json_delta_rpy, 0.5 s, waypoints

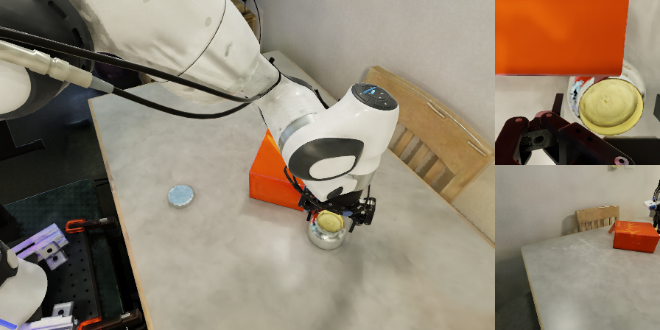R 646 -151 51, 0 0 -100, 71 -71 0, 87. Camera 310 -411 673, 30 59 -75, 89 -45 0

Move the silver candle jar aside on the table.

{"arm": {"position": {"x": -2.0, "y": 0.9, "z": 3.9}, "rotation": {"roll": 0.0, "pitch": -0.1, "yaw": 0.0}}}
